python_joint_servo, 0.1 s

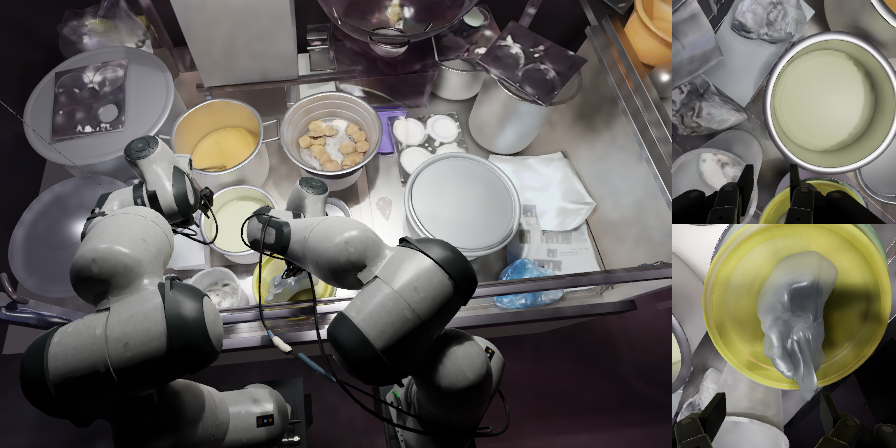R joints 48 18 -13 -131 48 140 55, 387 132 267, -22 35 -91, -87 -50 1, 80. L joints 1 6 12 -131 -1 136 -28, 510 336 363, 0 0 -100, 65 -76 0, 34. Camera 45 -11 1347, 39 -3 -92, -10 -100 -1
right.servo_j([0.842, 0.321, -0.231, -2.289, 0.842, 2.444, 0.960])
right.gripper.move(0.080)
left.servo_j([0.021, 0.098, 0.201, -2.280, -0.024, 2.368, -0.484])
left.gripper.move(0.034)

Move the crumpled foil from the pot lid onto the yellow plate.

finish()
